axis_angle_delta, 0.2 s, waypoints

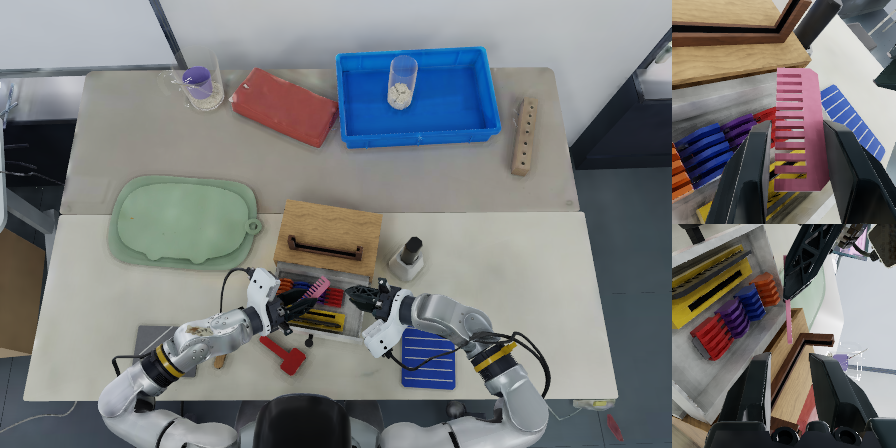R 264 -65 171, 30 82 -48, 37 37 85, 21. L 272 17 142, 47 -79 -39, -61 -61 50, 27. Camera 56 -44 1085, 35 1 -94, 1 -100 -1

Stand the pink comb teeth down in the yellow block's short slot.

right position: 0.0 0.0 0.0; rotation: -0.69 -0.67 0.30 0.1; gripper: 2.0
left position: -0.3 -0.8 0.7; rotation: -0.20 -0.07 -0.98 5.0; gripper: 0.0
